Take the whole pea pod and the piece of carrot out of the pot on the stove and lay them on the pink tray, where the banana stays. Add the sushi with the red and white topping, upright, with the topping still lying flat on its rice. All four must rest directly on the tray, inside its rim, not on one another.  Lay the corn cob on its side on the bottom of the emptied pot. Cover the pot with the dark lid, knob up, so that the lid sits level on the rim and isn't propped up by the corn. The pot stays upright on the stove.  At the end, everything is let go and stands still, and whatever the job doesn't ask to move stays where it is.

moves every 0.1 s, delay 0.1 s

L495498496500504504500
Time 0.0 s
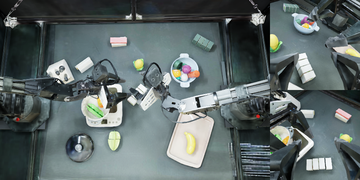C576 R496701310431547554565510575061 L492709305591537519466538586061

L490496490501507509500
L482491489502511512500
L478487489502512514500
R493502496497498497481 L472484492504513515500
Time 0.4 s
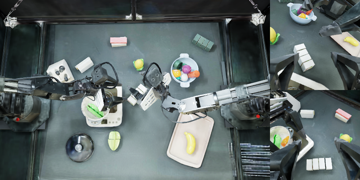C576 R496701310431547554565510575061 L486710300587548510471534590061

R487506492494497493481 L469483493505513515500
R478505489490496492490 L465483495506512515500
R474506488488496491500 L463483497506511515500
R479502492490498494500 L474486500504508510500
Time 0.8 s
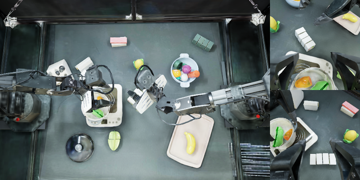C576 R493704306433556549563508578043 L476707297577564501479524595061

R480501493490498494500 L473487502504507509500
R478502491489497493500 L469487503505507510500
R479501492489498494500 L470486503505506510500
R479500493489499494500 L468487504505506510500
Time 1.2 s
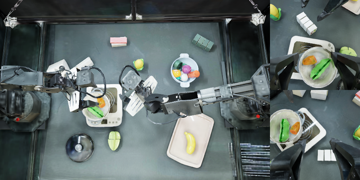C576 R486709301439570537559509580043 L462705296565576497486515598061

R479501492490498494500 L465488505505506510500
R478500492490498494500 L463487506505506511500
R483497496493499497500 L477489505504503507500
R484496495493499497500 L476490505503502506500
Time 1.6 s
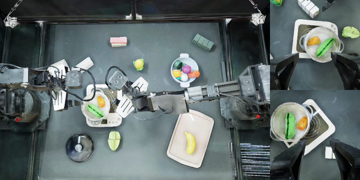C576 R480712298447580527557510581043 L448702297553585497492508599061

R482497494492498496500 L471489505504503508500
R479498493491497494500 L464488506504504510500
R483495496493499497500 L474490505503503507500
R480496495491498495500 L474490505503502507500
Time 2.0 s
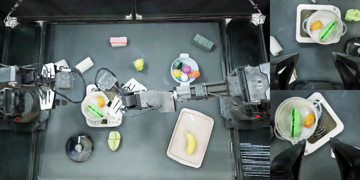C576 R476715294454587519555512582043 L437700298543590499496503600061

R477496492490497494500 L472490505503502507500
R479497494491498495500 L475490505503502507500
R480496493491498495500 L487492504502500503500
R480494493491497496500 L497494502
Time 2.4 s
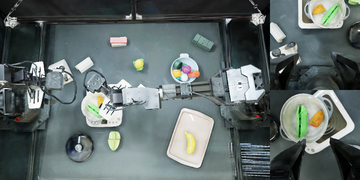C576 R470718291463592509554514583043 L427699299535594501498500600061

R481494494492497496500 L502495501
R483492497493498497500 L503496500
R488490500496499500500 L503496500
R489489501497500501500 L503496500
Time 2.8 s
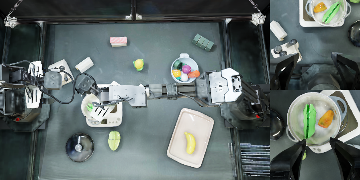C576 R466720287471596500552516584043 L426698299535594502498499600061

R489488501497500501500 L503496500
R489489500496499500500 L502498500
R489489500496499500500
R489489500496499500500
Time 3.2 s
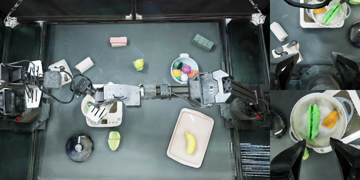C576 R464721286475597497552517584043 L427697300535594502498498600061

R490488502497499501500
R493487503498500503500
R494485503499500504500
R495485505499500504500
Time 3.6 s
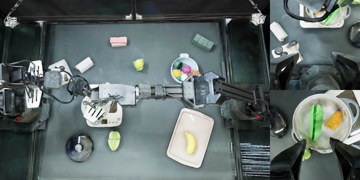C576 R462722285478597493551517584043 L427698299535594502498499600061

R495484504499500504500
R495485504500501504500
R495485505500501504500
R496487503500501504500
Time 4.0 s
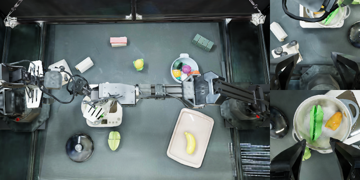C576 R462722285478597493551518584043 L427698299535594502498499600061

R498490503
R499490502
R500491500
R501494500
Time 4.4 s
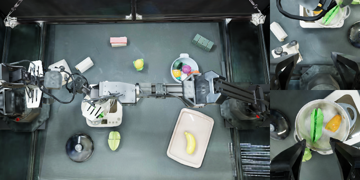C576 R461720286475597493551519584043 L427698299535594502498499600061

R501497500
hold
hold
hold
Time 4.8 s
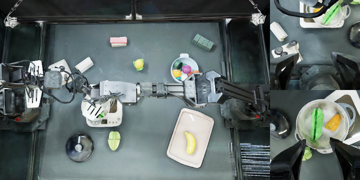C576 R461719286475596493551520584043 L427698299535594502498499600061

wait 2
R496508501497503502500
R492517503494507504500
R490525503495508503500
R489529503497506502500
R491530499498503500500
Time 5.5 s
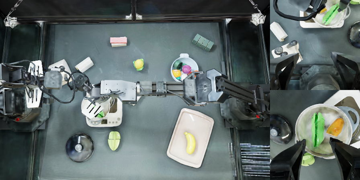C576 R459723287471595490555525580043 L427698299535594502498499600061

R493536497
R495535496
R495531496
R495525497
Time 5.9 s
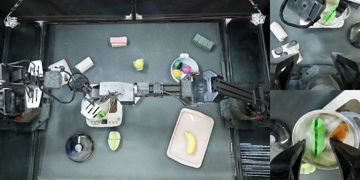C576 R456729287469595490557527578043 L427698299535594502498499600061

R496525498
R498524498
R499520498
R500515498
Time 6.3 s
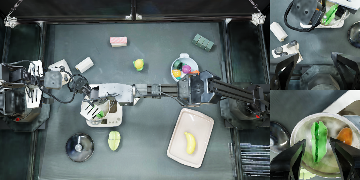C576 R455733286469594489557527578043 L427698299535594502498499600061

R499512499
R500512498
R500512498
R500510499500500499460
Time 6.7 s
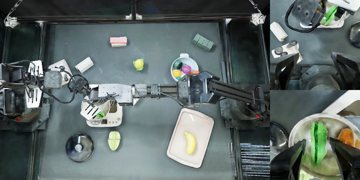C576 R455735286469595489557527578043 L427698299535594502498499600061

R500506499500500500460
R499504499500500500468
R501504499500500499468
R502504499500499499468
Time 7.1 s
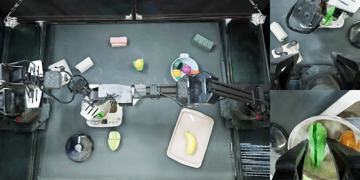C576 R454736286469595490557527577033 L427698299535594502498499600061

R502491501
R503479503
R502462505
R499448507
R499444508500501504490
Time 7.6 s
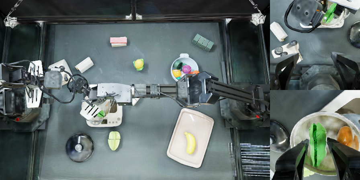C576 R456730286472595489557525578033 L427698299535594502498499600061

R499445509500501505490
R499459508500501505490
R498468507500501505490
R498476506500501504490
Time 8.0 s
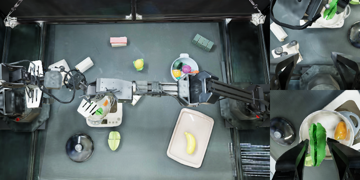C576 R456721287472595489557526578033 L427698299535594502498499600061

R497476505500501504490
R498478505500501504490
R498482505500501504490
R499485504500501503490
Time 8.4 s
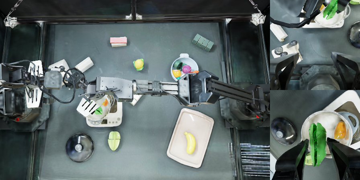C576 R456718288470595489557526578033 L427698299535594502498499600061

R500489503
R501495501
R501498500
R500498499
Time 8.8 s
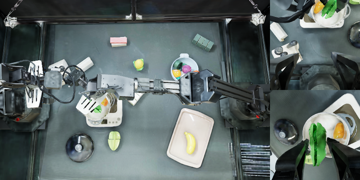C576 R455715289468594490557528578033 L427698299535594502498499600061

hold
hold
hold
R509502495500494500490
R518503490501488500490
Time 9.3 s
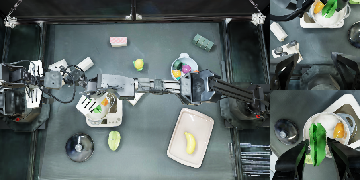C576 R455715289468594490557528578032 L427698299535594502498499600061

R527504485501482500490
R532506482500479500490
R536508480500477500490
R537508479500477500490
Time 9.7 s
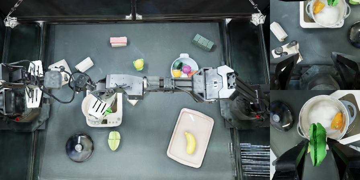C576 R465716285471594484538527588032 L427698299535594502498499600061

R537508478500477499490
R537509476499476499490
R537510476499476499490
R537510477500476499490
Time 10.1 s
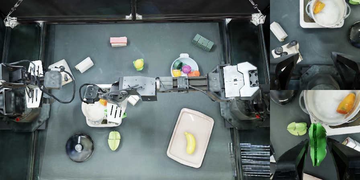C576 R477717280476594477515527595032 L427698299535594502498499600061

R537511477500476499490
R537511478500476498490
R538512477499477498490
R538512477499476498490
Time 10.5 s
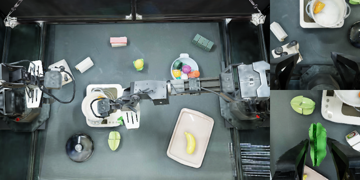C576 R492718273484595471484526595032 L427698299535594502498499600061

R539512478500476498490
R539512478500476498490
R539513477500476498490
R540513477499476497490
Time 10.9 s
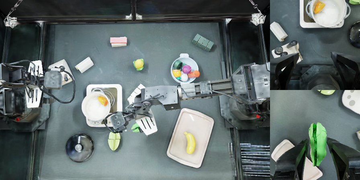C576 R503720268492595469460525588032 L427698299535594502498499600061

R540513478499476497490
R540514478500476497490
R540514479500476497490
R541513478500476497490
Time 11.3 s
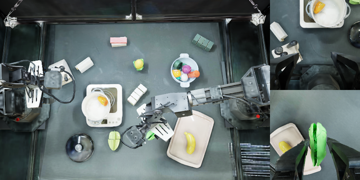C576 R518722261502595468434525571032 L427698299535594502498499600061

R541514480500476496490
R541514480501476497490
R540520481501476496490
R538525482501477497490
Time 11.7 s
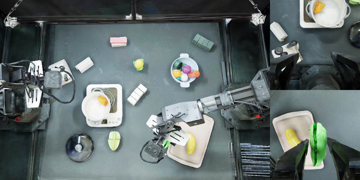C576 R531724255511595471417525550032 L427698299535594502498499600061

R526521488501485497490
R518525492501491497490
R513529495500494496490
R512532495500494496490
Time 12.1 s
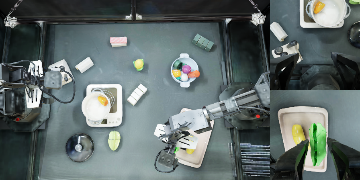C576 R539729251515595473410524535032 L427698299535594502498499600061

R511529496501496495490
R509527497501497495490
R508526497501498495490
R508526498500498495490
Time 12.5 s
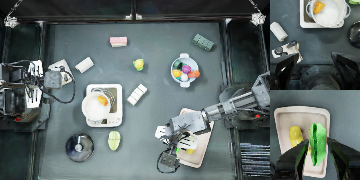C576 R540733251515595474408523533032 L427698299535594502498499600061

R508524498500498495490
R508524498501499494490
R508523499501499494490
R508523499501499495490
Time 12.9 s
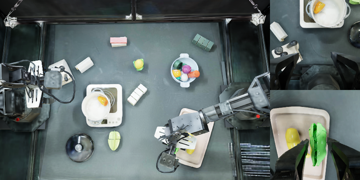C576 R539737251515595474408523532032 L427698299535594502498499600061

R509522499501498495490
R509519499501498495490
R509517498501498494490
R509515498500499494490
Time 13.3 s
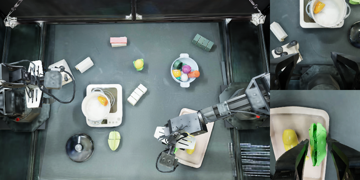C576 R539740251514595474408523532032 L427698299535594502498499600061

R508514498500499495490
R508514498501498495490
R508514499501498495490
R507510499501499496490
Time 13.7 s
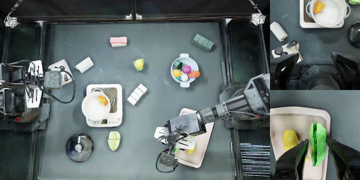C576 R540741250517595474409525532032 L427698299535594502498499600061

R505506499
R503503500
R502502500
hold
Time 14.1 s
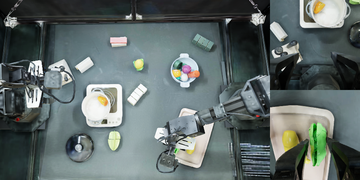C576 R541743250519595475409527531032 L427698299535594502498499600061

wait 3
R502500500
R504501499
R503500498500500500514
R499499498499500501510
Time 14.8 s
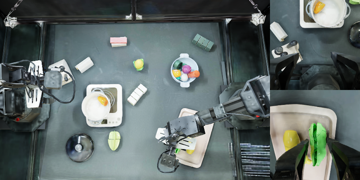C576 R543744250520595475409527531033 L427698299535594502498499600061

R499499499499500501507
R498498500
R498498501
R498498501
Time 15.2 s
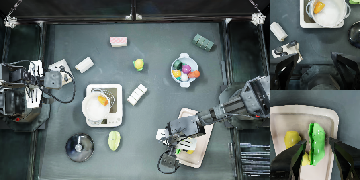C576 R543744250520595475409528531042 L427698299535594502498499600061

R496483503
R495467505
R485456509502506503491
R475454513503511505491
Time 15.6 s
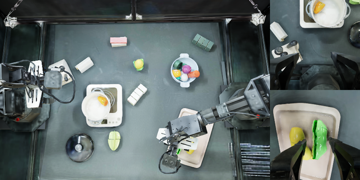C576 R543738250521595475409528531040 L427698299535594502498499600061

R467466516505516507495
R464478518506519508500
R462485518507521509500
R460487517507521510500
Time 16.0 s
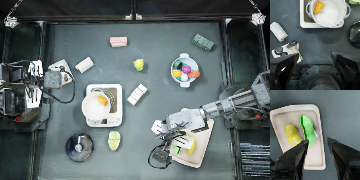C576 R534729255511597478416521550033 L427698299535594502498499600061

R460488517507521510500
R460490517507521510500
R461492518507521509500
R461493518508521508500
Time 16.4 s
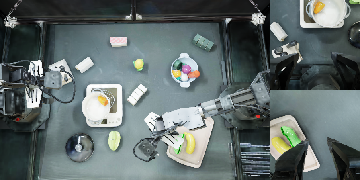C576 R522726260496599486430508571033 L427698299535594502498499600061

R460493518508521508500
R460493519508520509500
R461492519507521509500
R460492519507521509500
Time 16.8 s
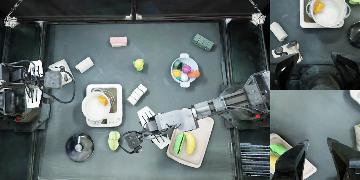C576 R510725266486599497450495587033 L427697299535594502498499600061

R460492519508521509500
R461491519508521509500
R461491519508521509500
R461491519508520509500
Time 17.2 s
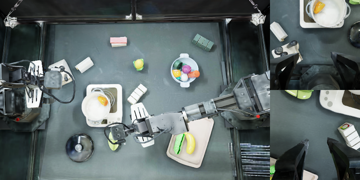C576 R499723270479597508473486595033 L427697299535594502498499600061

R461490519508520509500
R462489519508521509500
R462488519508521509500
R462488519509521509500
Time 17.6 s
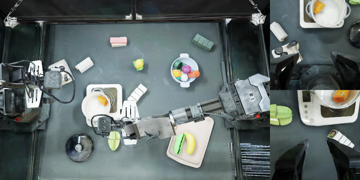C576 R486722277474593525503475597033 L427697299535594502498499600061

R462488519509521509500
R463487519508520509500
R474488513506513508500
R478489512505512507500
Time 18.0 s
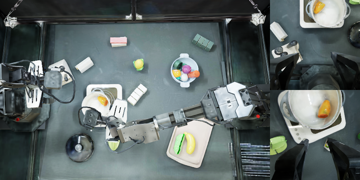C576 R476721281475589538525468591033 L427697299535594502498499600061

R478489512505512507500
R479488512505512507500
R481488511504510506500
R487489508503506505500
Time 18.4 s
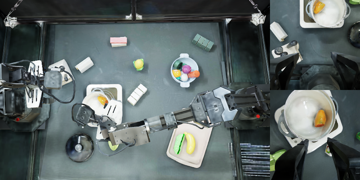C576 R469720284477586546539465585033 L427697299535594502498499600061

R489489508502506505500
R488489509502506505500
R488489510503507505500
R488489510503507505500
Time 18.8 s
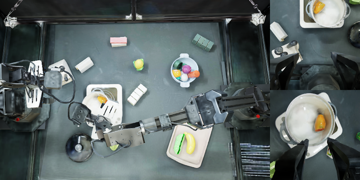C576 R466719285477584548544464583033 L427697299535594502498499600061

R488488510503507506500
R490488509503507506500
R492488508502505505500
R494488507501503504500
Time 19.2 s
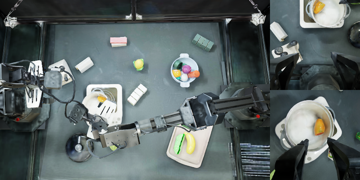C576 R464719286479583552550463578033 L427697299535594502498499600061

R496489506501502504500
R496489507501502504500
R496489506501501504500
R497489506501501504500
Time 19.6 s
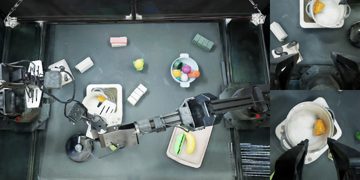C576 R463719286479582552551463578033 L427697299535594502498499600061

R497490506501502503500
R499490503
R499491501
R499497500
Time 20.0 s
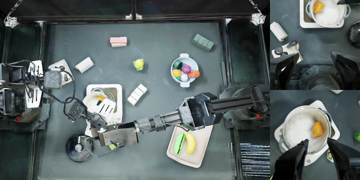C576 R463717288478582554553464577033 L427697299535594502498499600061

R499497500
R500498499
hold
hold
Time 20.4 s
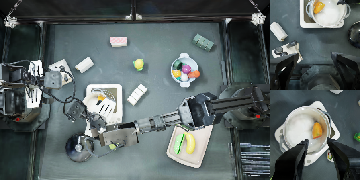C576 R462717288478581554553464577033 L427697299535594502498499600061

R499504503
R498510507500501500500
R497515511
R498519514500503499500
R497527516500503497500
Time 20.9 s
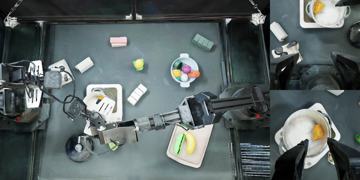C576 R461718290477581553555465576033 L427697299535594502498499600061

R497538516500502496500
R497538514500501496500
R498535512500501497500
R500532509500500496500
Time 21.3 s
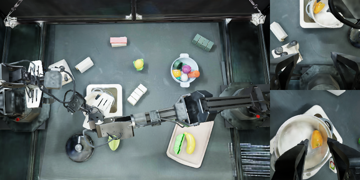C576 R460724294479581554556465575033 L427697299535594502498499600061

R500528506500500497500
R501524503
R501521501498501497500
R500518498496501499500
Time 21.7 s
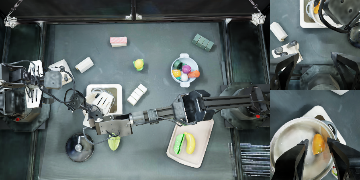C576 R459730296479582554556465575033 L427697299535594502498499600061

R498516496494501501500
R496512495492502503500
R496508494491503504500
R494504493489503505500
